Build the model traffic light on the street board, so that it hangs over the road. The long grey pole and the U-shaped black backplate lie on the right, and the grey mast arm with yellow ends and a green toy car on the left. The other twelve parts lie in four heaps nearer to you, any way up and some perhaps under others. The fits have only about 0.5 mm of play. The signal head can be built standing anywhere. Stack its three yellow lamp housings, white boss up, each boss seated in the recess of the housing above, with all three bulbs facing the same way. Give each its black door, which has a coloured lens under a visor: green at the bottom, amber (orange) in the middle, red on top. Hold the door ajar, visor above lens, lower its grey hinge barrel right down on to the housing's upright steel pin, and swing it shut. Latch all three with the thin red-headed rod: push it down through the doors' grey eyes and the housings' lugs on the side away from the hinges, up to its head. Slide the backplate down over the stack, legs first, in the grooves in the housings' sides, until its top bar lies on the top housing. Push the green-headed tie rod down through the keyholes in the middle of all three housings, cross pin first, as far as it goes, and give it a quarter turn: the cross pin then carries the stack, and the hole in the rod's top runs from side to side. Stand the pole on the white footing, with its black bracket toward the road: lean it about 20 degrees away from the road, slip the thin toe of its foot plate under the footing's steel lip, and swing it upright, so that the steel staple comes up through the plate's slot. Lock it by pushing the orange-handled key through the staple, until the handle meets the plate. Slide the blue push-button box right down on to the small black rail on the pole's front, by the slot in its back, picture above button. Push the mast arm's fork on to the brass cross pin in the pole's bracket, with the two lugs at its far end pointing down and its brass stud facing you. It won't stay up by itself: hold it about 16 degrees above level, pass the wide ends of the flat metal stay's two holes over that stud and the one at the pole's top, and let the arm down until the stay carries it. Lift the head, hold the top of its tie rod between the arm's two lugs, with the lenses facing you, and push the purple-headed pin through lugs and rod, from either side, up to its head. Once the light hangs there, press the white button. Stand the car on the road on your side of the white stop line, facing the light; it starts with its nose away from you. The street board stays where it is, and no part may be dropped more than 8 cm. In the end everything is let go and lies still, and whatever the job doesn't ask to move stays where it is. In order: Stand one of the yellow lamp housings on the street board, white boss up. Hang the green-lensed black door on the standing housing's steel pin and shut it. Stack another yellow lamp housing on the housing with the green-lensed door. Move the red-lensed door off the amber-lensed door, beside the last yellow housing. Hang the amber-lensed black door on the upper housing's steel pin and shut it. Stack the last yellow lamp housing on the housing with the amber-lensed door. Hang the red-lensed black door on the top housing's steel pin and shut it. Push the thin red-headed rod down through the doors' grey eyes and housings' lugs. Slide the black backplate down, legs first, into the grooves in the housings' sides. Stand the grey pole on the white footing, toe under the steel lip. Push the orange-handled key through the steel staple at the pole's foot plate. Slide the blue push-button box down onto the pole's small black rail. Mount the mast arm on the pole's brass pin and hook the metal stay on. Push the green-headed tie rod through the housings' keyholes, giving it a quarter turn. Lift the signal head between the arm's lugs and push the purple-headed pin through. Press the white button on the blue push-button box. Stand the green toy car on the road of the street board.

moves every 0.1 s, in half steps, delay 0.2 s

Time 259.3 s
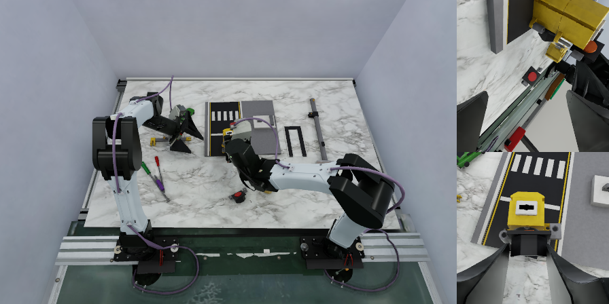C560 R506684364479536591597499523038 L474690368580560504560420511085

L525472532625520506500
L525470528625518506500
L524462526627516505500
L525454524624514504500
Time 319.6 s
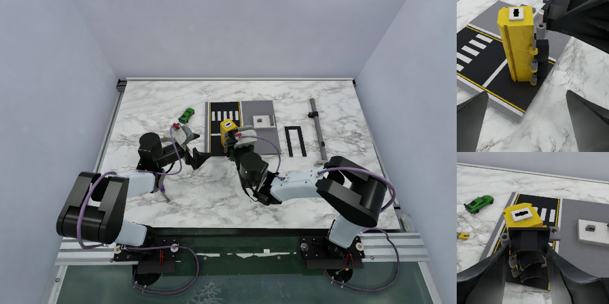C560 R507672365479501598598498521038 L483679360583512554555497416085

R497506508
R496502502
hold
hold
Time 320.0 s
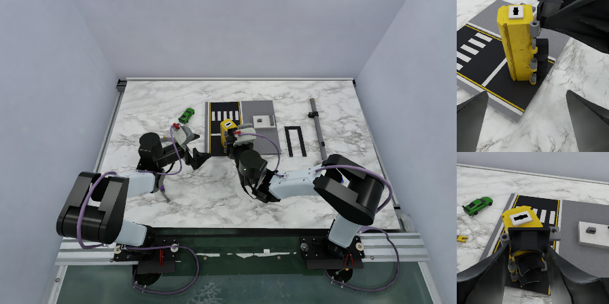C560 R506672367479501598598498521038 L483679360583512554555497417085

L499496503
L501496502
L499496503
L499496503
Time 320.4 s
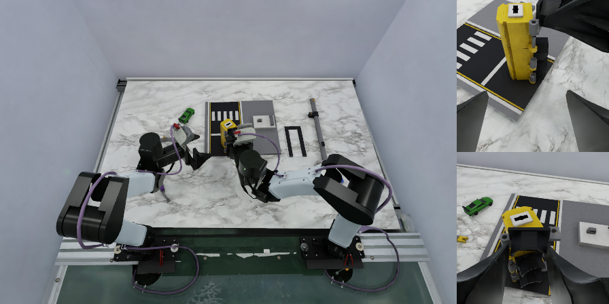C560 R506673367479501598598497521038 L483679360583513554555496417085

L501496502
L501496502
L499496503
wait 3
R500500500
R501502502
R501506502
R501508502
R503510501
R503512501
